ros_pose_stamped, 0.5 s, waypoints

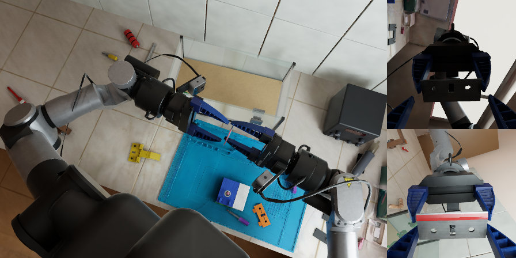R 359 73 255, -20 98 0, 26 5 96, 76. L 337 100 259, 19 -98 0, 26 5 96, 88. Camera 127 12 1055, 21 17 -96, 64 -77 0
right_pose: {position: {x: 0.3586, y: 0.0729, z: 0.2551}, orientation: {x: -0.024, y: -0.707, z: -0.688, w: 0.163}}
right_gripper: {position: 0.0757}
left_pose: {position: {x: 0.3367, y: 0.1004, z: 0.2592}, orientation: {x: 0.688, y: 0.162, z: -0.025, w: 0.707}}
left_gripper: {position: 0.0883}

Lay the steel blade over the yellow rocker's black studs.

right_pose: {position: {x: 0.3586, y: 0.0730, z: 0.2553}, orientation: {x: -0.025, y: -0.706, z: -0.688, w: 0.164}}
right_gripper: {position: 0.0348}
left_pose: {position: {x: 0.3315, y: 0.1327, z: 0.2595}, orientation: {x: 0.689, y: 0.163, z: -0.023, w: 0.706}}
left_gripper: {position: 0.0884}
